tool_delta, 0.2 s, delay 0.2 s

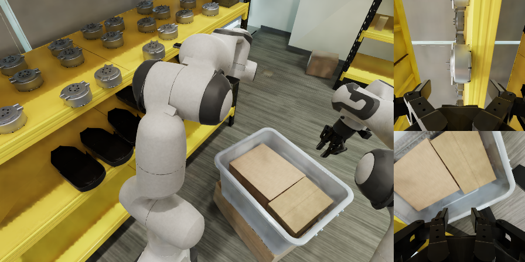R 511 797 664, -34 94 -7, 8 -5 -100, 35. L -89 524 938, -92 0 39, 0 100 -1, 85. Camera 959, 0 72 70, 100 1 0

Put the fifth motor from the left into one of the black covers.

R500500500500500500501 L505500533500500500501
